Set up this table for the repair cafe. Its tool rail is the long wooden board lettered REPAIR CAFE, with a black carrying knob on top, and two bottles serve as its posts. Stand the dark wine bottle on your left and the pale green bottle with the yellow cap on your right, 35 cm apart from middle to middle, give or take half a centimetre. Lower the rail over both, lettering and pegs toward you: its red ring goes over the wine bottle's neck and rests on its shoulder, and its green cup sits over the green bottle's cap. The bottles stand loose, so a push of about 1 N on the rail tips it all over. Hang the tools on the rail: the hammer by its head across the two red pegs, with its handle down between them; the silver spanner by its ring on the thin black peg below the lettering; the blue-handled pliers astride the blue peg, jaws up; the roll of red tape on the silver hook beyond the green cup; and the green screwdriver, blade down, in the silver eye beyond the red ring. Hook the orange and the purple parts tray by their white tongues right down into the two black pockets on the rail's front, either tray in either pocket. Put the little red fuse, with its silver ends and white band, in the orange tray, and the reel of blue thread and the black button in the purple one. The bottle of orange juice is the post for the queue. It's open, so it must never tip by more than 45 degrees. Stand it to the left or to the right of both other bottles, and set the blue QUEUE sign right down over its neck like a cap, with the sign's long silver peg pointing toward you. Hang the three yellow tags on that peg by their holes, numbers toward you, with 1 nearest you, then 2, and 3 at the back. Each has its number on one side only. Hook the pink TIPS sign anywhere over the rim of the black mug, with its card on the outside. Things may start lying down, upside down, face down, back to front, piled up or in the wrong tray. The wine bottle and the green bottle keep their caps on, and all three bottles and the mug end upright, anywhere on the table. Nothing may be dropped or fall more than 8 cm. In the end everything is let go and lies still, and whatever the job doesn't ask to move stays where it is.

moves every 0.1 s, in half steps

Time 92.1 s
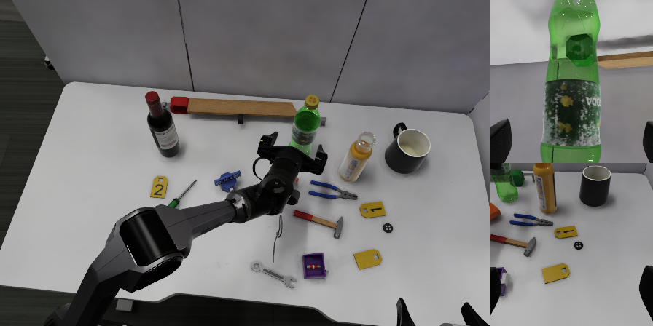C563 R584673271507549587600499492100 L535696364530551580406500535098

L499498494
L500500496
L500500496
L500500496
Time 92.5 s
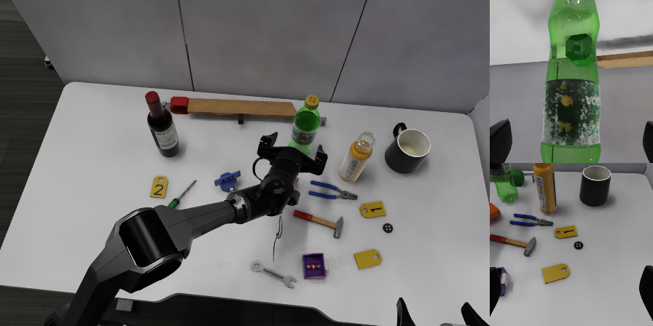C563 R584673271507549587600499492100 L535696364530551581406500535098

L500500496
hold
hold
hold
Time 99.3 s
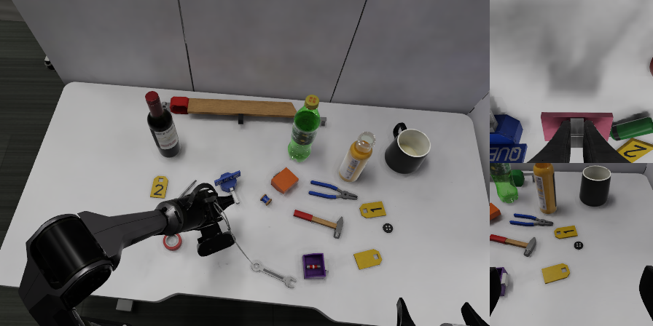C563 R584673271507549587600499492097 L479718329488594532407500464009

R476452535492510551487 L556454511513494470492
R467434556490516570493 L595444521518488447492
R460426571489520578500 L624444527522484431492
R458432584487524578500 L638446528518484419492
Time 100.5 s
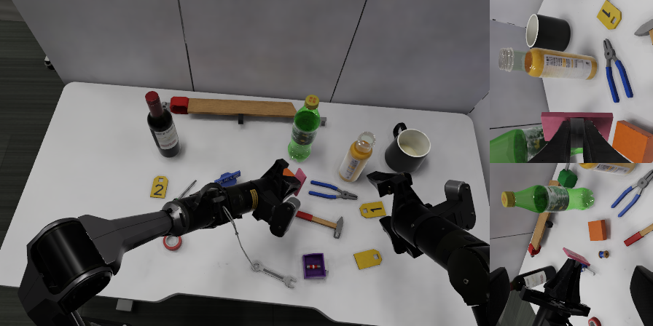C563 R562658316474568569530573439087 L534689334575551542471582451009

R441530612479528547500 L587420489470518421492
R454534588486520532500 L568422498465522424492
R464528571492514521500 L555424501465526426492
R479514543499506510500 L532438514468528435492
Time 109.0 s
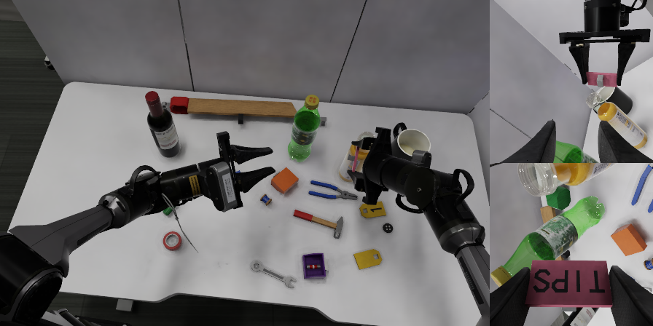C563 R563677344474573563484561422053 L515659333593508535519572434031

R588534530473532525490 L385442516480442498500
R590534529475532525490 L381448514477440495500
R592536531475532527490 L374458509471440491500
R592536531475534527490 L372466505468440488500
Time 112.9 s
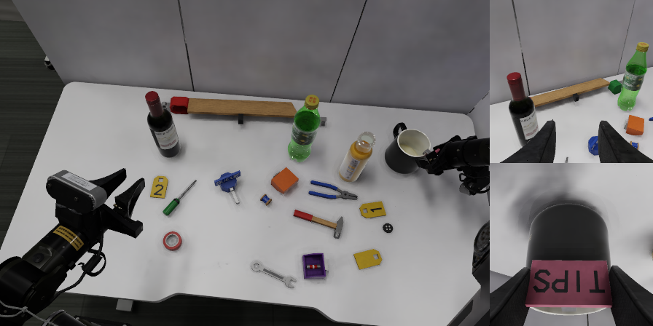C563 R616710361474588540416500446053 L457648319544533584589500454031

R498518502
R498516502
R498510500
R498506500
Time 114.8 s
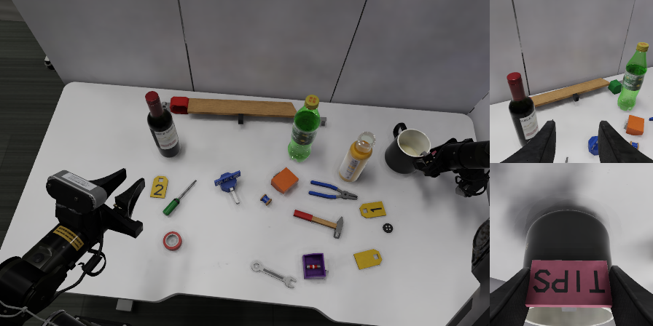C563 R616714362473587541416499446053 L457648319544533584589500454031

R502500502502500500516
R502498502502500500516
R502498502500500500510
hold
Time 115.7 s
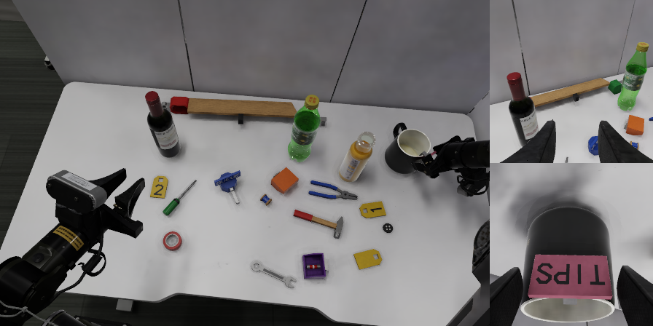C563 R616711361473587541416499446068 L457648319544533584589500454031

R520432463
R515450470
R508470483
R503488492
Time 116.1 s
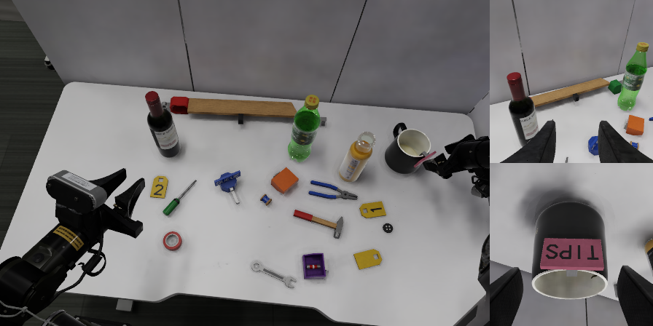C563 R619704358473587541416500446068 L457648319544533584589500454031

R499492494
R500492496
R500492496
R500494496
R500494498
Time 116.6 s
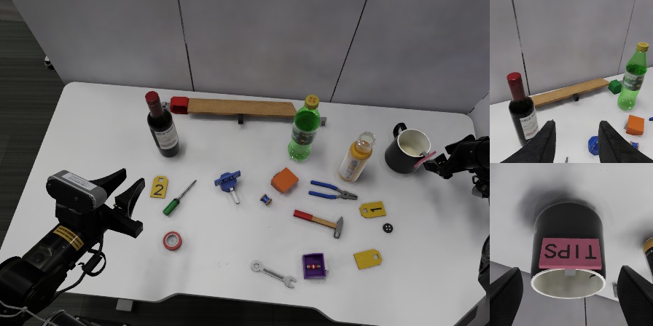C563 R619704357473587541416499445068 L457648319544533584589500454031

hold
hold
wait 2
R487468508509494495509
R474436515517486492509
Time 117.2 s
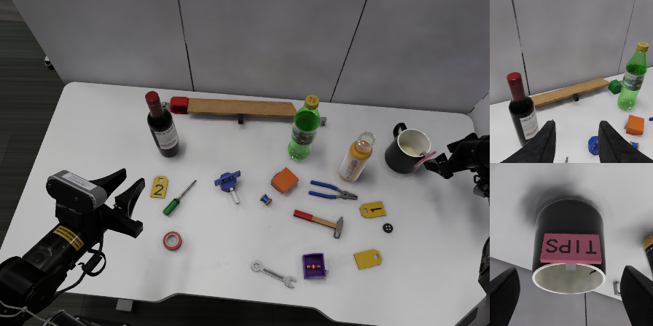C563 R619701357474587542417502445074 L457648319544533584589500454031

R448416535532474484505
R422412554544466479500
R401416566551460476500
R398424571555462473500
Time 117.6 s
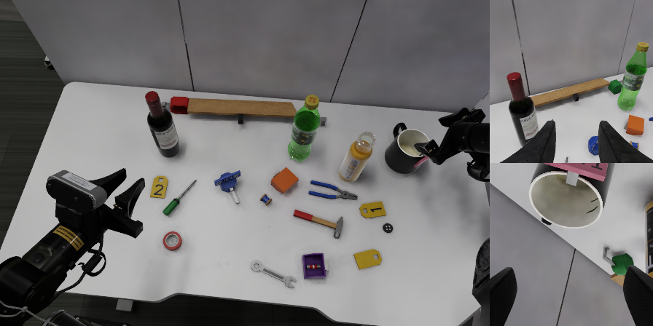C563 R609688364474580554428521434077 L457648319544533584589500454031

R395430567557464469500
R393432563558466467500
R390434556560470461500
R387438552559472457500
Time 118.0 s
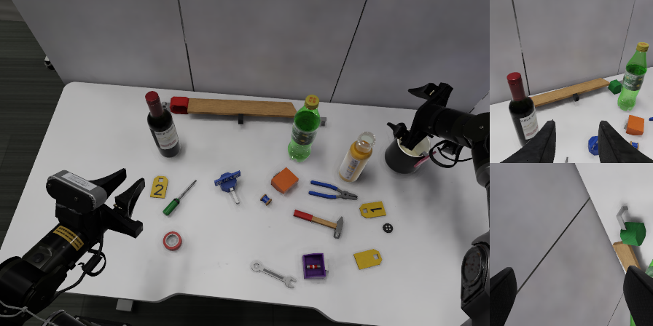C563 R591677374473565571449553432077 L457648319544533584589500454031

R388446540556478451500
R391456529554482445500
R401474512547488438500
R409490499542492432500
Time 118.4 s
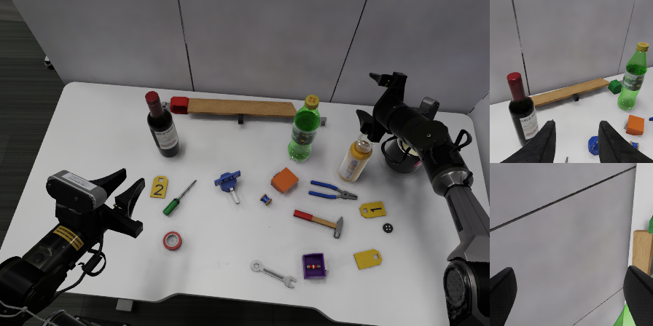C563 R568669379479547586483584449077 L457648319544533584589500454031

R427512483530496428500
R440530471521500423500
R461546458510504420500
R474558449500506415500
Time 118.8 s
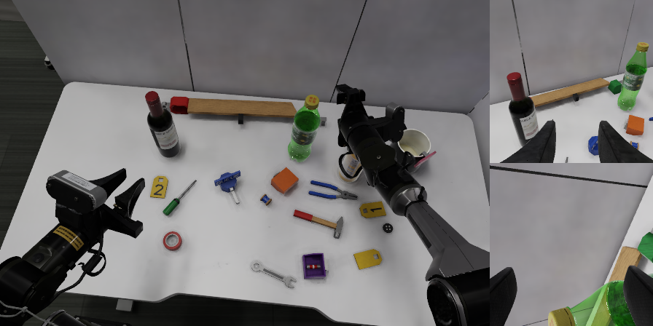C563 R557674374493543590521589459077 L457648319544533584589500454031

R489568439492506416500
R498572434486504417500
R510572430482504418500
R515572428478502418500
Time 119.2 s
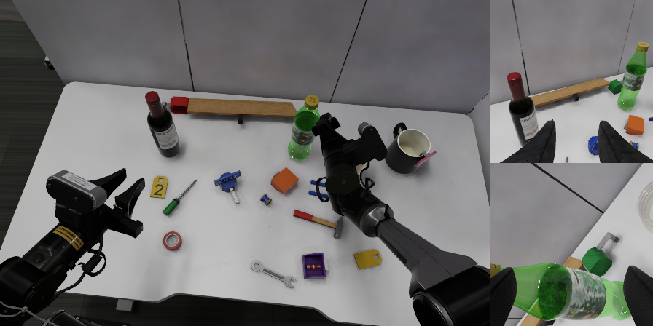C563 R554684363512547587557569455077 L457648319544533584589500454031

R523572427474500419500
R527576426470500419500
R536576429466500419500
R540574431464498420500
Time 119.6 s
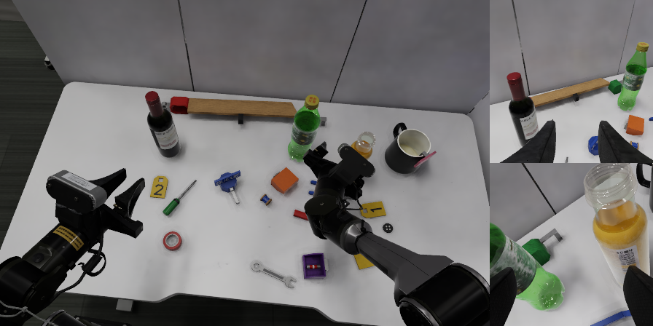C563 R557694352531551581580532449077 L457648319544533584589500454031

R547566454469498431500
R549560474475500443500
R537540487484502464500
R523522491491502479500
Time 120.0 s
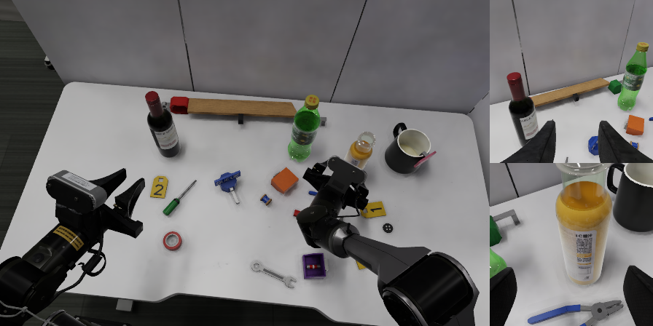C563 R562702348542551575586505449077 L457648319544533584589500454031

R515510494496500486500
R513506494497502490500
R513506494497502490500
R513506494497502490500
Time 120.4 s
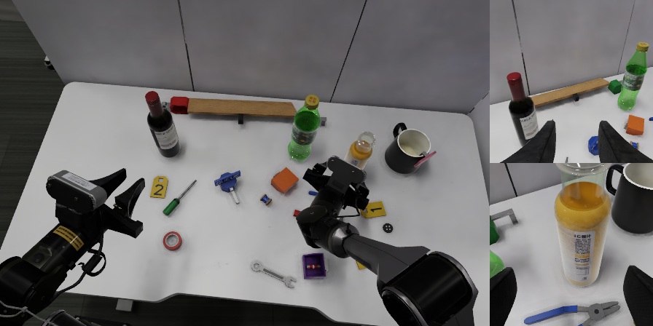C563 R562702347543551575586503449077 L457648319544533584589500454031

R511508495497502492500
R509506495
R506504497
hold
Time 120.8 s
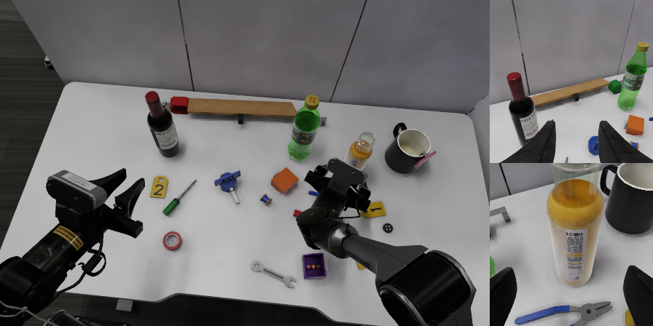C563 R564703347544550574586500448077 L457648319544533584589500454031

hold
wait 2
R512512519
R526524535
R532534550
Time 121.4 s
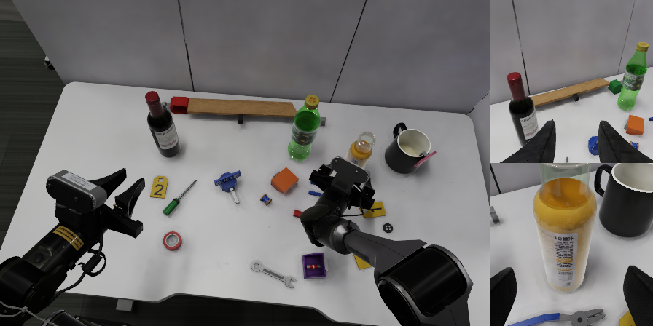C563 R568706349547550573585497447077 L457648319544533584589500454031

R526534561503496506500
R520530562503494506500
R515528561503494506500
R508520549503496506500
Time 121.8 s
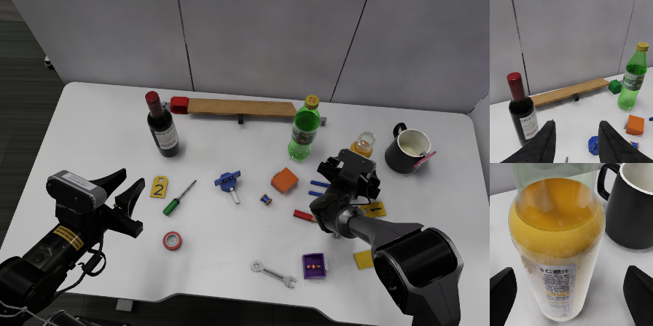C563 R574712358546550573586497448077 L457648319544533584589500454031

R503514538503496506500
R500508530503498506500
R499506528503498506500
R496502521503498506500
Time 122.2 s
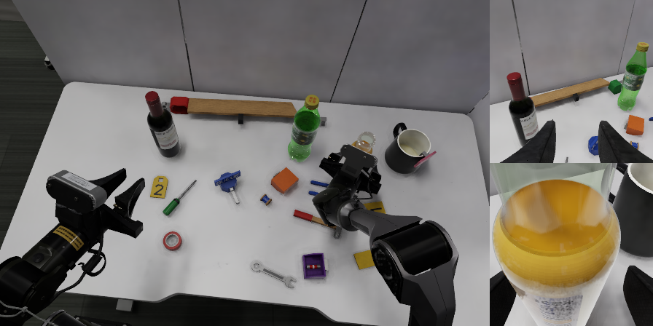C563 R575714361546550573586497449077 L457648319544533584589500454031

R494500515503498506500
R489498511503498506500
R489496509503498506500
R489496509503498506464
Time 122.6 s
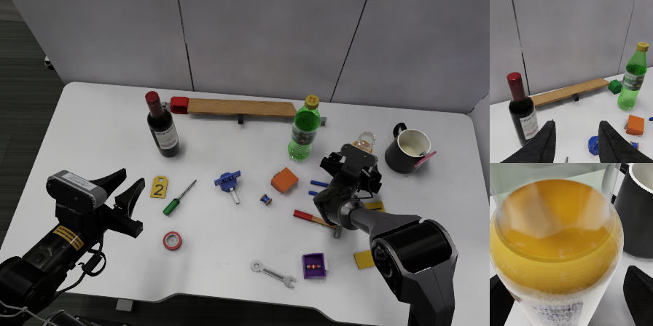C563 R576715362546550573586497449070 L457648319544533584589500454031

R489496509503498506464
R491496507502498504479
R494498503502498502489
R494498503502498502489
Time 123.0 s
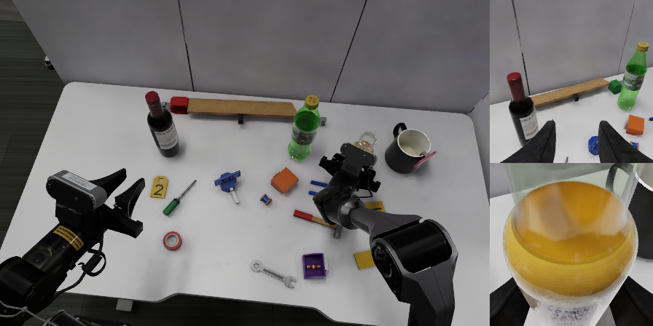C563 R575714363545550574586498449053 L457648319544533584589500454031

R496498502502500502489
R498476500
R498452500
R498432500
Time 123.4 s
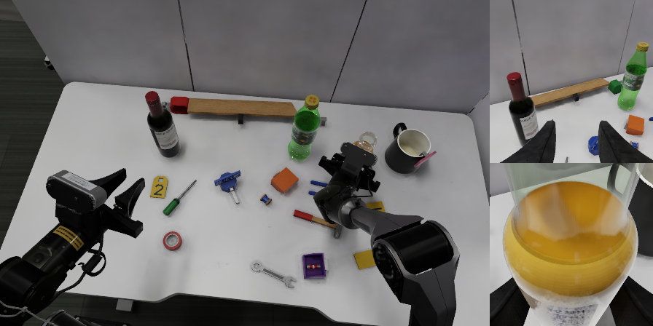C563 R574714362543553573586499449053 L457648319544533584589500454031

R502410502
R504420503508500497490
R505440505507500495490
R504460503505500495490
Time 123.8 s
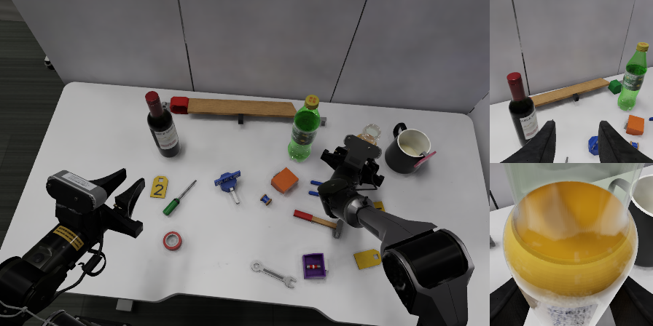C563 R574707362543553573586500450053 L457648319544533584589500454031

R504470503505502495490
R504468503506502497490
R504468503506502497490
R504470503506502497490
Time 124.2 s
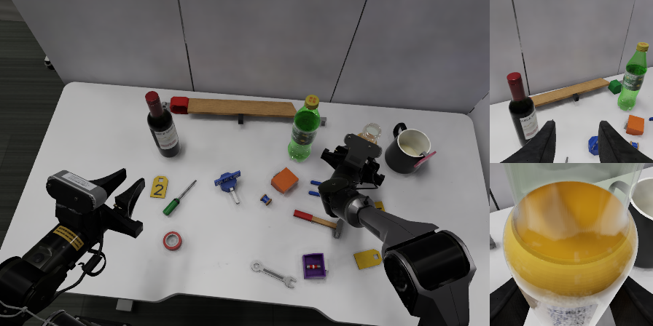C563 R574705363543552574587500450053 L457648319544533584589500454031

R504478502506502497490
R504488502
R502496500
hold
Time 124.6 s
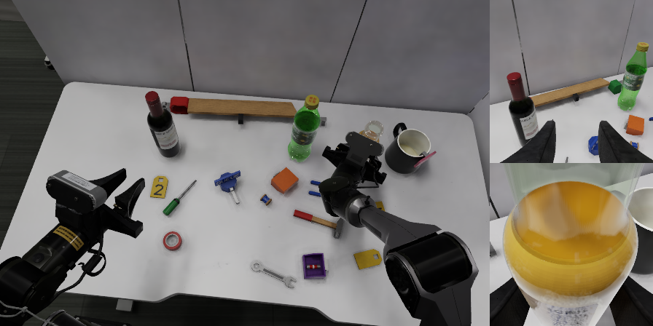C563 R575703363544551574586500449053 L457648319544533584589500454031

hold
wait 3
R515484522500492498490
R527470543500484498490
R536490566500476498490
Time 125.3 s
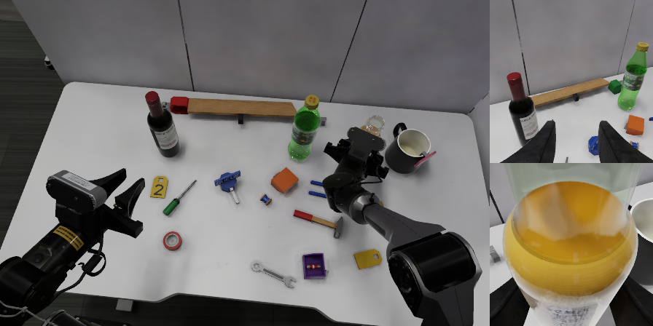C563 R576701367541550577588500453053 L457648319544533584589500454031

R546514579498472498490
R532542563498476498490
R517562540494480501490
R504550518494488503490
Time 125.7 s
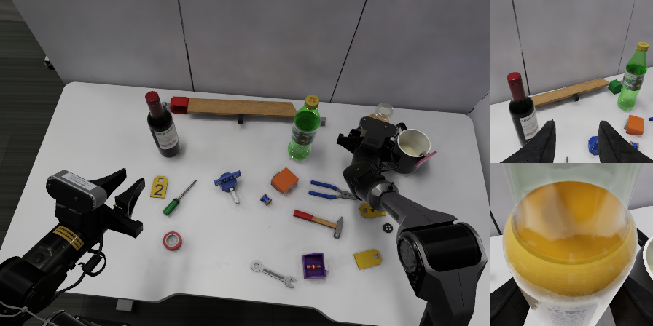C563 R583705376533549581593498463053 L457648319544533584589500454031

R495530507496492502490
R498512502
R502506502
R504508500
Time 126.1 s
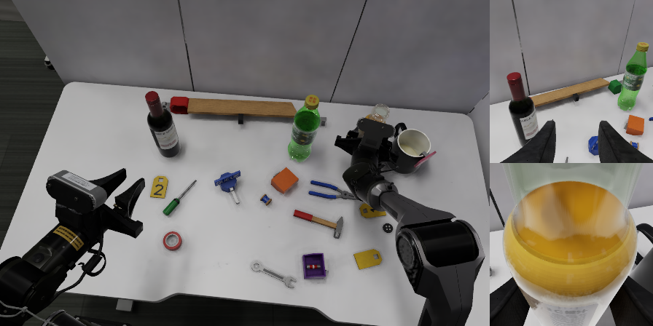C563 R582707377530549582594498466053 L457648319544533584589500454031

R504508498
R502508498
R500508498
R500506498
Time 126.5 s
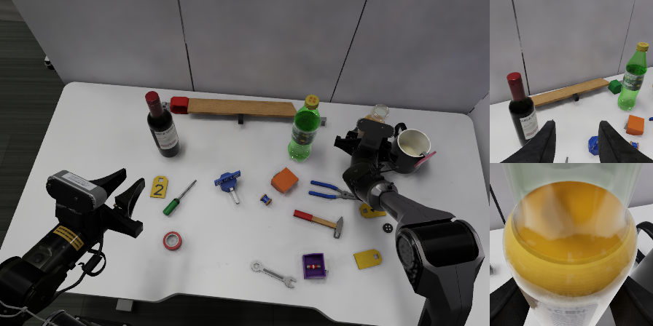C563 R581708377530550581594499467053 L457648319544533584589500454031

R502504500
hold
hold
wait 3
R500510500
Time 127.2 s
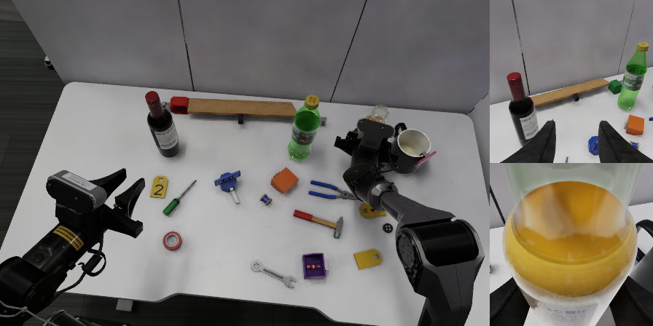C563 R582708377530550581594499466053 L457648319544533584589500454031

R502520500
R502526500
R502528500500502498490
R504520500
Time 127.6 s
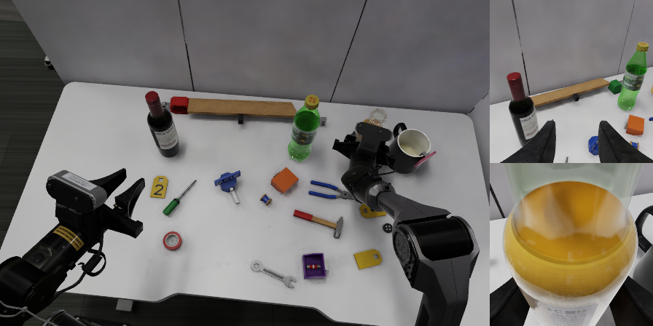C563 R581713377529552580594500466053 L457648319544533584589500454031

R504512500
R504506502
R504502502
hold
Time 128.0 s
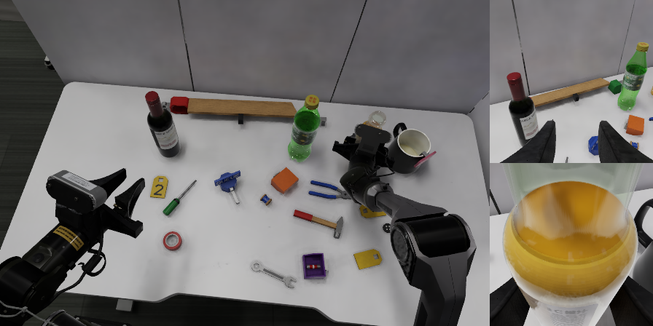C563 R582714377530552580594500465053 L457648319544533584589500454031

hold
R502502500500500498526
R502502500500500498526
R500504498500498498516
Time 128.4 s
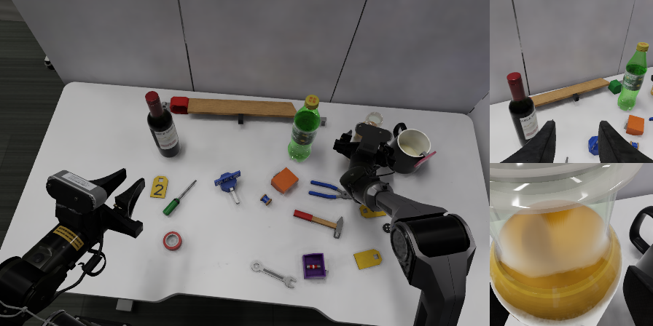C563 R582713378531550581594499465077 L457648319544533584589500454031

R498510496
R497512494
R499512494
R499512494
R489502475
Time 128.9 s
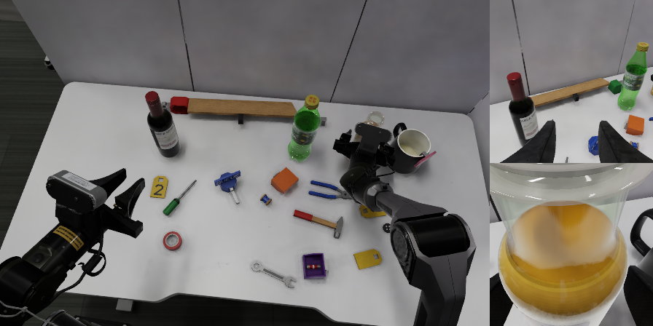C563 R582713377530550581594499466077 L457648319544533584589500454031

R481494458
R478480450
R474472453
R479470460500500502500
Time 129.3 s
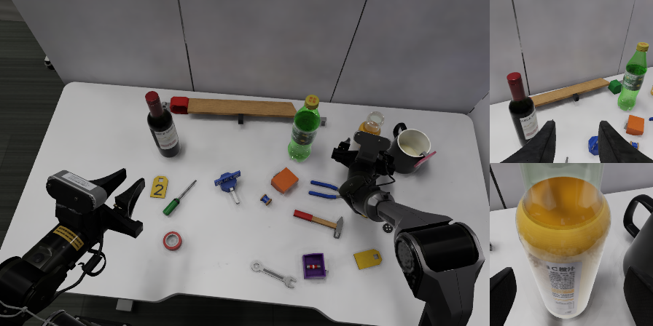C563 R579710370530551581594499466077 L457648319544533584589500454031

R487480473
R489484477
R489488479
R487488479
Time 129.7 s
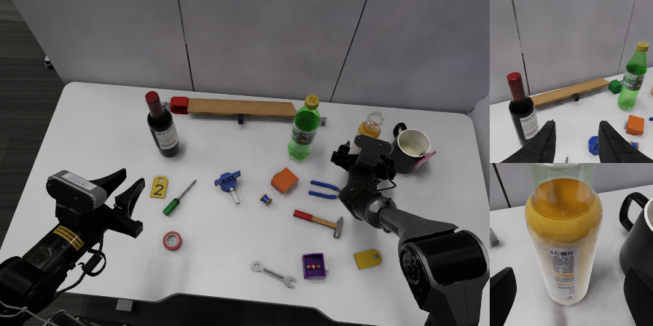C563 R578708366529552580594500466077 L457648319544533584589500454031

R490488481
R490488483
R490490483
R490490483
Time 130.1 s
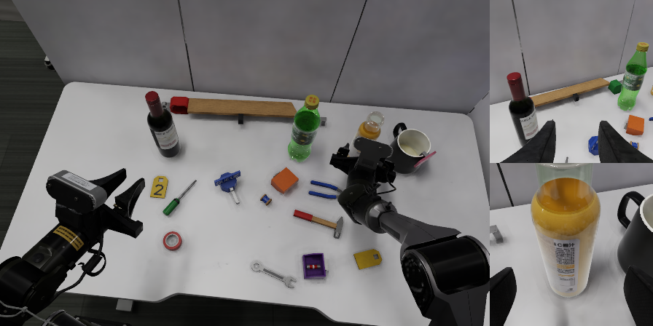C563 R577706363529551581594500466077 L457648319544533584589500454031

R492490485
R495492491
R495496495
R496498497
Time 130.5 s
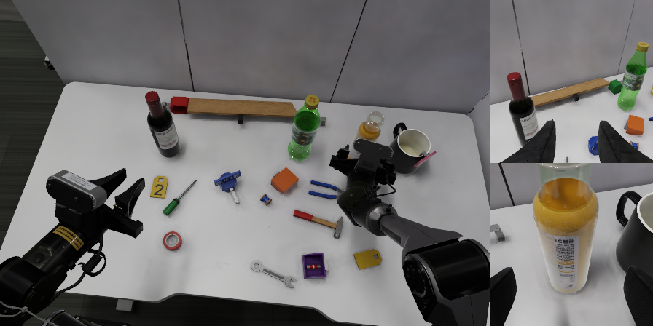C563 R577705362529551581594500466077 L457648319544533584589500454031

R496498498
R496498498
R496498498
hold
hold
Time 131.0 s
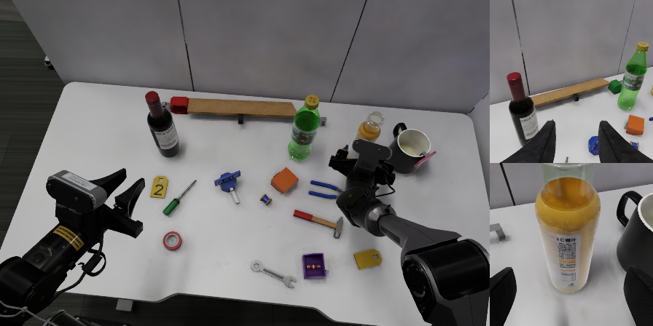C563 R576705362530551581594499466077 L457648319544533584589500454031

hold
hold
hold
R475486479502490500517
R448474456506480501517
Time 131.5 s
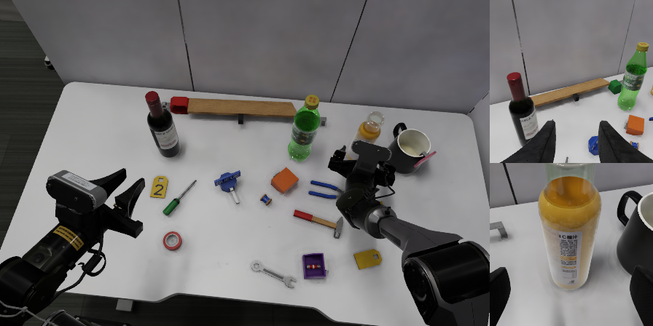C563 R574704360528551581595499468090 L457648319544533584589500454031

R410478442508470501508
R384490442510464501500
R370506445510462501500
R367516448510462503500
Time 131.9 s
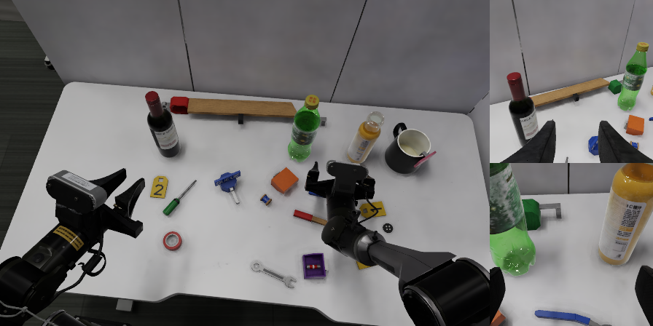C563 R556702350511547588599500488094 L457648319544533584589500454031

R365520452510464503500
R363528454510464503500
R364536458508464501500
R364540460508466501500
